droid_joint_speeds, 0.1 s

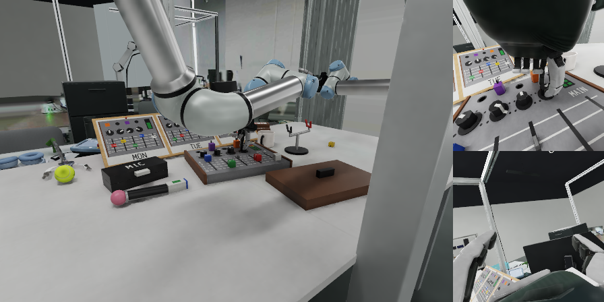R joints 85 -81 83 -190 -81 5, 771 -800 395, 59 71 37, 80 -53 -27, 94, tips 37 78 213, 34 190 206, 11 102 144, -14 105 142, -31 108 141. L joints -15 -166 -69 59 54 105, 499 -131 62, 0 0 -100, 95 -32 0, 28, tips -29 97 211, -31 140 212, -14 98 148, 10 103 143, 26 109 141. Camera -361 557 398, 78 -54 -31, -57 -82 0

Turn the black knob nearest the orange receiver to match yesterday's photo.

[0.00, 0.00, 0.00, 0.00, 0.00, 0.00, 0.00, 0.000, 0.000, 0.000, 0.000, 0.000, 0.000, 0.000, 0.000, 0.000, 0.000, 0.000, 0.000, 0.000, 0.000, 0.000, -0.08, 0.13, -0.20, -0.14, 0.31, 0.27, 0.78, 0.000, 0.000, 0.000, 0.000, 0.000, 0.000, 0.000, 0.000, 0.000, 0.000, 0.000, 0.000, 0.000, 0.000, 0.000]
